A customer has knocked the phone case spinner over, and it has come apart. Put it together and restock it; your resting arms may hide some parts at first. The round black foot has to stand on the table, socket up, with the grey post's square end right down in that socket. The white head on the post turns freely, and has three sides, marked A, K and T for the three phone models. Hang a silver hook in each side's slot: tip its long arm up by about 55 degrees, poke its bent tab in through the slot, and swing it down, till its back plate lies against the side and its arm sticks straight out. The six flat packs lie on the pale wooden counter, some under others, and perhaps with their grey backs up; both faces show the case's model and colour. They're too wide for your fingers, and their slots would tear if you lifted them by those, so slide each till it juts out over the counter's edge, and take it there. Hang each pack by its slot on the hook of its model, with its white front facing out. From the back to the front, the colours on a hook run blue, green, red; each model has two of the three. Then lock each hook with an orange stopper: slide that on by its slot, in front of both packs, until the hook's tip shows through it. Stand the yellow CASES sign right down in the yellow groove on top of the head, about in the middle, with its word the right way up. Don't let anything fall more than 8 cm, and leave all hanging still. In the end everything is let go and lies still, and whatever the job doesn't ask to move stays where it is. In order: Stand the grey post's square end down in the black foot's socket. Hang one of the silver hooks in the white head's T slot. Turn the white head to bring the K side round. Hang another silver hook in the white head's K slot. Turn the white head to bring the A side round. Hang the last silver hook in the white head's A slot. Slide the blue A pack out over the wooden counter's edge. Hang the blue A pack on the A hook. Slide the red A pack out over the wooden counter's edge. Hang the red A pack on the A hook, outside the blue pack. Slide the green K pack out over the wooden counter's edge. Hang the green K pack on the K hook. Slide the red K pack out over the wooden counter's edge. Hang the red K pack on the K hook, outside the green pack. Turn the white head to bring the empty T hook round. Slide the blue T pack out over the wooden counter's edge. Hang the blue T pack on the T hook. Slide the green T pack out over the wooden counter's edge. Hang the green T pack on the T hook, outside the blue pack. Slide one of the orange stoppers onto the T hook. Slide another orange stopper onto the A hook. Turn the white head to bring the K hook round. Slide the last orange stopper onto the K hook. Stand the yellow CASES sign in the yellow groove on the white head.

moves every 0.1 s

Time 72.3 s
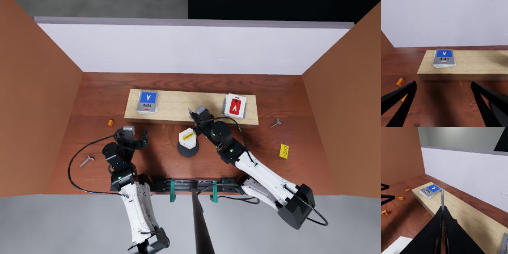C570 R505654319436520574575494566004 L441674308505536593600500495098

R478508476510493494497
R479508474511493495497
R480507472511493495497
R482508471511493495497
R483507470511493496497
